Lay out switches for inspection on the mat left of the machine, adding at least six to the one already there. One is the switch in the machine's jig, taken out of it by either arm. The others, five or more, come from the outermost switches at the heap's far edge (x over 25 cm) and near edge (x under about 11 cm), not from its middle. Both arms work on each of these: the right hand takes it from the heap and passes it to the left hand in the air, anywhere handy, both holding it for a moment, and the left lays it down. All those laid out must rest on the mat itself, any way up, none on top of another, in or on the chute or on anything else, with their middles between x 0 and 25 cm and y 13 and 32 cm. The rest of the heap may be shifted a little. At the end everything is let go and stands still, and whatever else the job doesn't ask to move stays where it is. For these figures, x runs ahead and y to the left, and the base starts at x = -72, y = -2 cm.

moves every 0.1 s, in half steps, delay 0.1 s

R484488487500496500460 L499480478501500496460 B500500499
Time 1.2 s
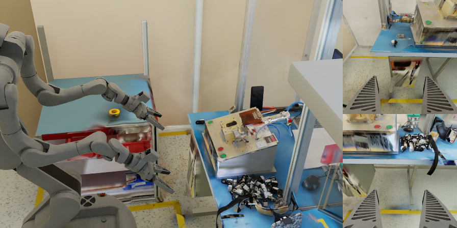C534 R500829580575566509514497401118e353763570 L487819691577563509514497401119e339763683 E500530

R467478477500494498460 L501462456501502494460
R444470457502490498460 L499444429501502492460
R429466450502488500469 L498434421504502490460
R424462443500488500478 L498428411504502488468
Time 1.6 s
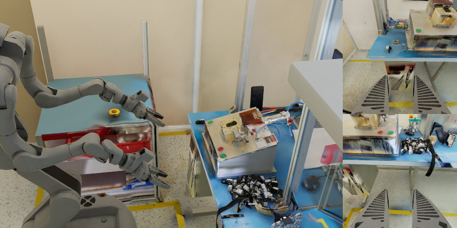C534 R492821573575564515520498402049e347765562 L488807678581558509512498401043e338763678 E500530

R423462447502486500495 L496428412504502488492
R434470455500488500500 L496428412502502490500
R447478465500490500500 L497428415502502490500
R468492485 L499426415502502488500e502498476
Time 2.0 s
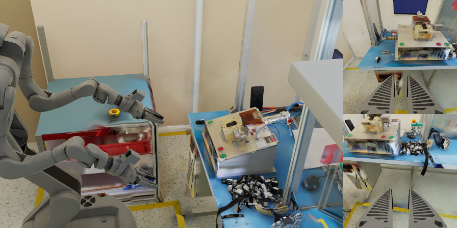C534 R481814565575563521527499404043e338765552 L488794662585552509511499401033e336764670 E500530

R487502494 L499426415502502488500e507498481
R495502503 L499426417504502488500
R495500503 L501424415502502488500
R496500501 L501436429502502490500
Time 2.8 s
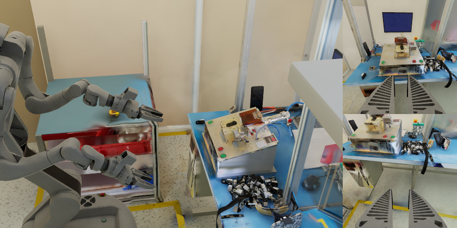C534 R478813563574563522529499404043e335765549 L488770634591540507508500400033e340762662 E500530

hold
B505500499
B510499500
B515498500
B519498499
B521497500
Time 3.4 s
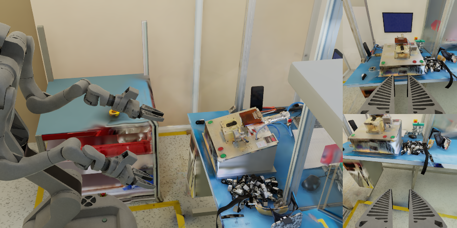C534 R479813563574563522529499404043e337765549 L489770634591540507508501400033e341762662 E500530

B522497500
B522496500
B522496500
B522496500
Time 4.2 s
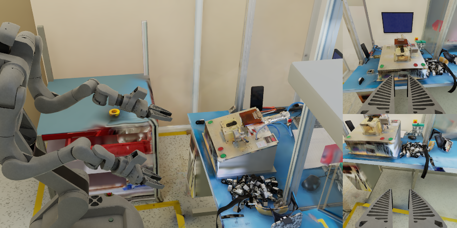C534 R489813564574563522529499404043e346765549 L499770634591540507508501400033e351762663 E500530

B522496500
B521496500
B521496500
B521497500
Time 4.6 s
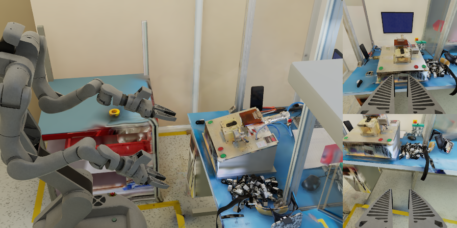C534 R494813564574563522529499404043e351765549 L504770635591540507508501400033e356762663 E500530

B522497500
B522497500
B522496500
B522496499
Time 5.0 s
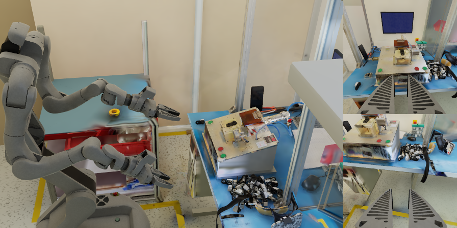C534 R499813564574563522529499404043e357765550 L510770635591540507508501400033e362762663 E500530

B522496500
B522496500
B522496499
B522496500
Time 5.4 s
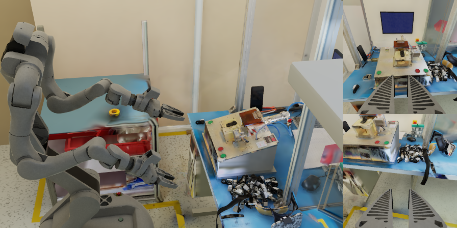C534 R504813564574563522529499404043e361765550 L514770635591540507508501400033e366762663 E500530

B522496500
B522496500
B522496500
B521496500
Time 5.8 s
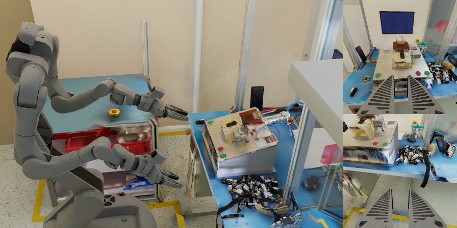C534 R509813565574563522529499404043e367765550 L520770635591540507508501400033e372762663 E500530

B521496500
B521496500
B522496499
B522496500
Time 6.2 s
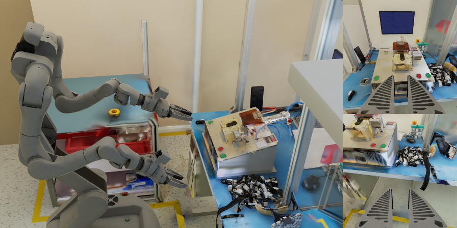C534 R514813565574563522529499404043e371765550 L524770635591540507508501400033e376762663 E500530

B522496500
B522496500
B522496500
B522496500
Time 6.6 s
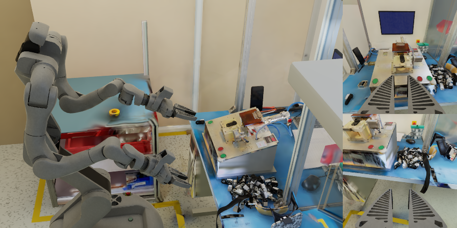C534 R519813565574563522529499404043e377765550 L529770636591540507508501400033e381762664 E500530

B522496500
B522496500
B522496500
B522496500
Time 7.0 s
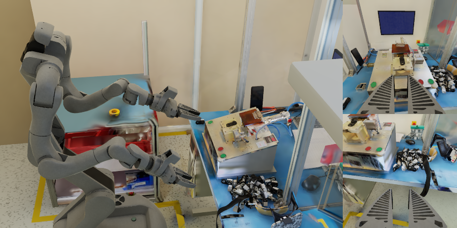C534 R524813565574563522529499404043e381765551 L534770636591540507508501400033e386762664 E500530

B522496500
B521496500
B521497500
B521497500
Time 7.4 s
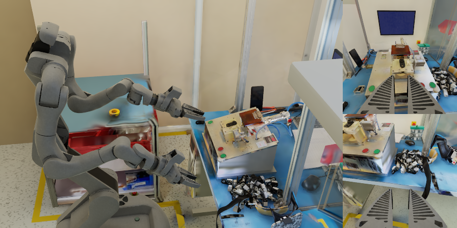C534 R529813565574563522529499404043e386765551 L539770636591540507508501400033e391762664 E500530

B522497500
B522496500
B522496499
B522496500
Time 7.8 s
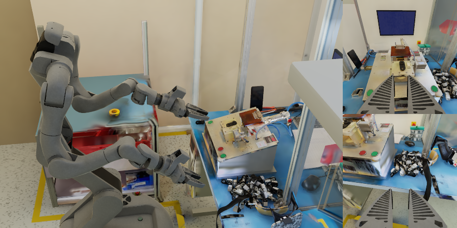C534 R533813566574563522529499404043e391765551 L544770636591540507508501400033e396762664 E500530

B522496500
B522496500
B522496500
B522496500
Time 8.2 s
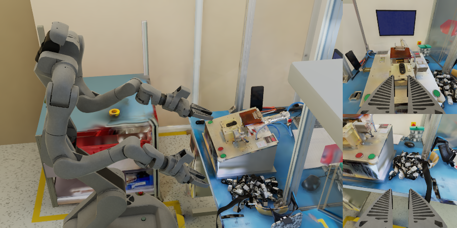C534 R539813566574563522529499404043e396765551 L549770636591540507508501400033e401762665 E500530

B522496500
B522496500
B522496499
B522496500
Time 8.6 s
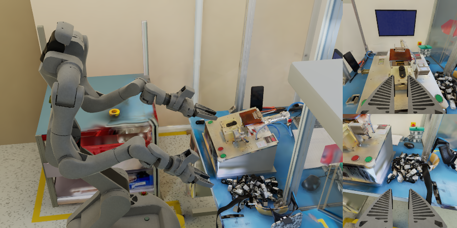C534 R544813566574563522529499404043e401765551 L554770637591540507508501400033e406762665 E500530

B521496500
B516497500
B512497500
B507498500
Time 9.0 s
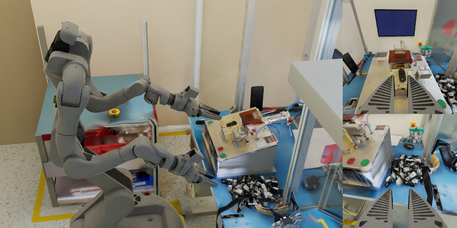C534 R548813566574563522529499404043e405765552 L558770637591540507508501400033e410762665 E500530

hold
hold
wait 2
R522500518498506502496 L522510501
R543502533498512502500 L544518501
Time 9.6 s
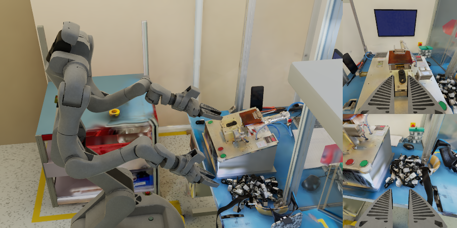C534 R549814567574564521528499404042e409765555 L560771637591540507507501400033e413762665 E500530

R571496554500518502500 L561520499
R587496562499522504500 L569520497e557484525
R581492561500518502500 L553518498e546488529
R569488551500514500500 L537514510
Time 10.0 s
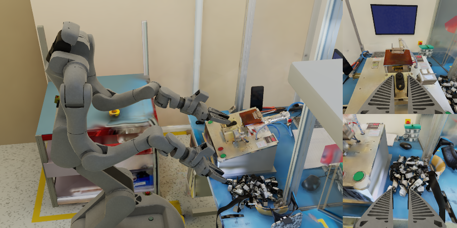C534 R563815578574566511515499401039e420764568 L572776636591541507507500400033e420760667 E500530

R538492528500508500500 L523516506
R516492515 L518516503
R504496499 L510510502
R503498496 L506502501e506498515
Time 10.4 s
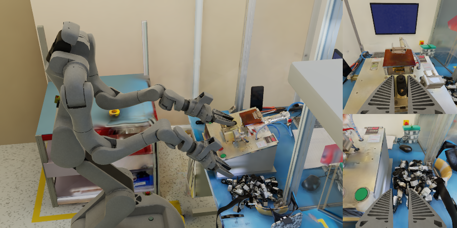C534 R568814581574566509512500401039e426763575 L575779637591540507507501400033e424759670 E500530

R502498498 L502500500500500498467e504500513
R504498499 L502500500502500498467
L502500500500500500483
L502500502500500500483
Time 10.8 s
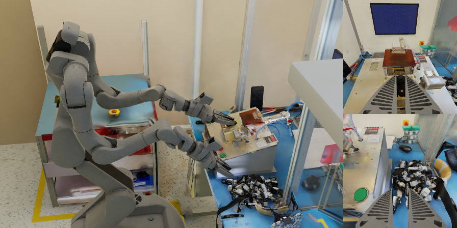C534 R568814581574566508512499401039e426763575 L575779637591540507507501400018e424759671 E500530

L500500502500500500483
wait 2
L498488502
L494474499
L492464499
L490460498
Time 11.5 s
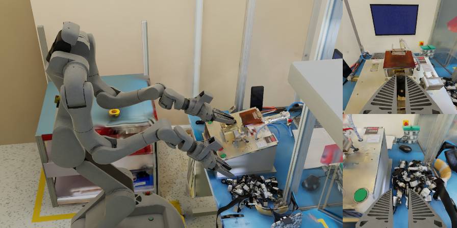C534 R568814581574566508512499401039e426763575 L574776637591540507507501400018e424759671 E500530

L488466535500502502490e505500533
L485476571499504504490e501502557
L487492611503504507490
L486506617503506509490
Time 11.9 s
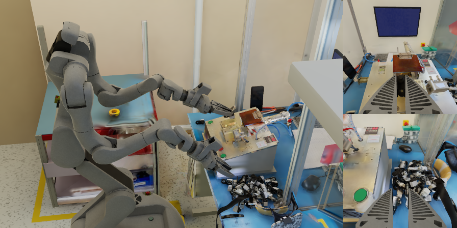C534 R568814581574566508512499401039e426763575 L572771650590543505505500400018e424759680 E500530

L486508625503506509490
L487508623501506508490
L487510623501506508490
L487512623502506510490
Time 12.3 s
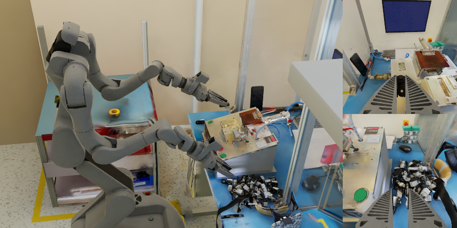C534 R568814581574566508512499401039e426763575 L570773672588548502502501400018e422757694 E500530

L491522624502506510490
L497534623502508510490
L506556614502506510490
L515566610503506509490
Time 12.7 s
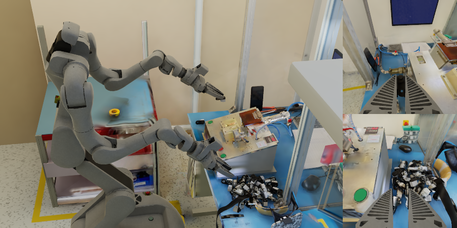C534 R568814581574566508512499401039e426763575 L568781699584555498496502400018e420749712 E500530

L522582594501506508490e507450560
L527592585501504508490
L530596580501504508490
L532596580501504508490
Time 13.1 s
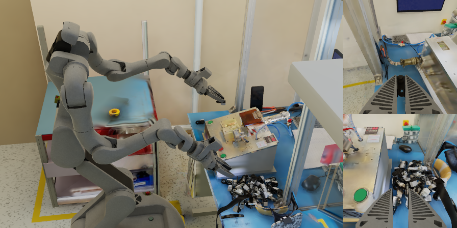C534 R568814581574566508512499401039e426763575 L572798714580560494492501400018e422742721 E500530

L530578569501504506490
L528558557501502504490
L519524531
L511500510
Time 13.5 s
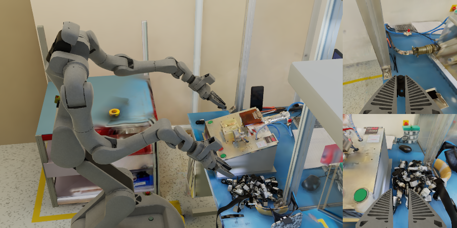C534 R568814581574566508512499401039e426763575 L577814727577564493490501400018e431735723 E500530

L505496497
L503500496
L503500496
L503500496
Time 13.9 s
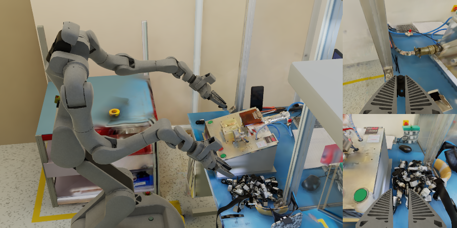C534 R568814581574566508512499401039e426763575 L578813727577564493490501400018e432734723 E500530

hold
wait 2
R520520503500500502500 L504526499
R540540506499498506500 L510552500
R545538507 L510550500
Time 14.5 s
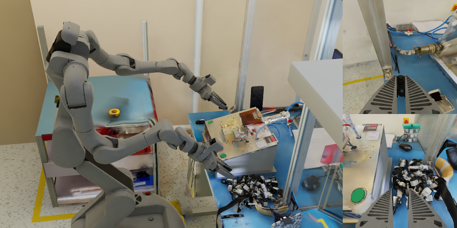C534 R570817582573568508512499401039e428762575 L578817727577564493490501401018e434734722 E500530

R545530507 L512534500
R535524508 L508516501500500500526
R530518505 L504502501500500500526
R518508503 L502498500500500500522
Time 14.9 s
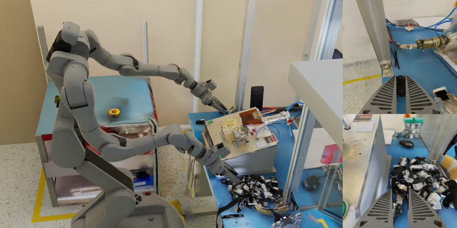C534 R577824583572569508512499401039e435760576 L580824727577564493490501401029e439732719 E500530

R508500501
R502498500502498500460 L494486501
R502498500502498500460 L486474502
R502498500500500500478 L471458504500500500500
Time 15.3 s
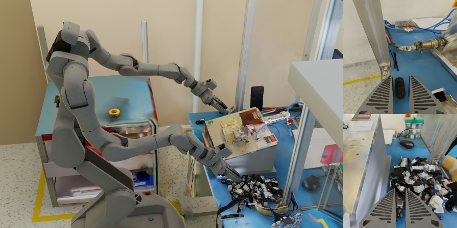C534 R579824583572568508513499401022e437760576 L579820726577563493489502401041e436733720 E500530

R500500502500500500478 L459448502
R496482501502500500478 L455450475497512495500
R494464501 L453458448495522493500
R486438500514494502490 L456466432493526491500
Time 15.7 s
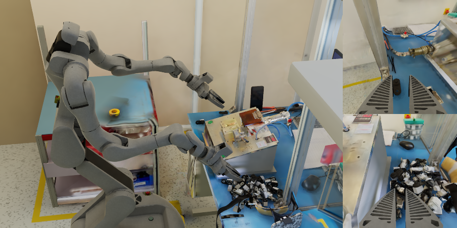C534 R579822583572568508513499401022e437759575 L573810722578561487483501401041e426736725 E500530

R480418501528490504490 L463468425492528489500
R481420493541488508490 L466470422492530487515
R482430497553482510490 L467468424494530487515
R485434492555482511490 L466470422494530487509
